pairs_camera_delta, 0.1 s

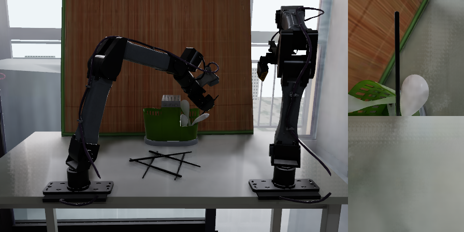R 372 -136 1234, -3 75 66, 100 1 2, 93. L 111 -63 1337, 48 45 75, 48 58 -66, 92. Camera 483, 0 -97 -26

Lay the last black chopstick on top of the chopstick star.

R: position x=+0 y=+0 z=+0 | L: position x=+27 y=-22 z=+14 rotation rx=+5.0 ry=+3.3 rz=-4.3 grip=+1
